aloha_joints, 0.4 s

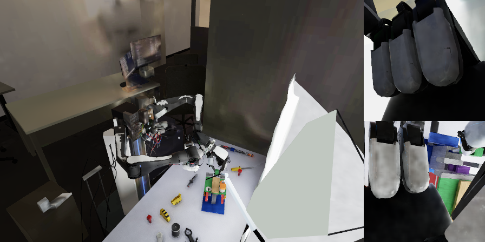R joints 1 -81 73 -155 79 -121, 351 77 255, 18 97 -16, 31 10 94, 89, tips 29 131 76, 31 16 84, 22 77 10, 38 76 -3, 52 74 -17. L joints 22 -62 47 -96 -60 116, 472 96 152, 27 -73 -63, 93 36 -2, 18, tips 33 -90 73, 34 -45 75, 21 -71 12, 36 -70 -1, 51 -70 -13. Camera 782 -809 1092, -45 72 -53, 85 53 0
[0.390, -1.087, 0.822, -1.681, -1.056, 2.032, 0.20, 0.033, -0.090, 0.073, 0.034, -0.045, 0.075, 0.021, -0.071, 0.012, 0.036, -0.070, -0.001, 0.051, -0.070, -0.013, 0.026, -1.418, 1.276, -2.712, 1.387, -2.110, 0.94, 0.029, 0.131, 0.076, 0.031, 0.016, 0.084, 0.022, 0.077, 0.010, 0.038, 0.076, -0.003, 0.052, 0.074, -0.017]

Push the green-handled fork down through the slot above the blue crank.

[0.413, -1.099, 0.829, -1.664, -1.056, 2.010, 0.00, 0.033, -0.090, 0.073, 0.034, -0.045, 0.075, 0.021, -0.071, 0.012, 0.036, -0.070, -0.001, 0.051, -0.070, -0.013, 0.026, -1.418, 1.276, -2.712, 1.387, -2.110, 0.99, 0.029, 0.131, 0.076, 0.032, 0.017, 0.084, 0.022, 0.077, 0.010, 0.038, 0.076, -0.003, 0.052, 0.074, -0.017]
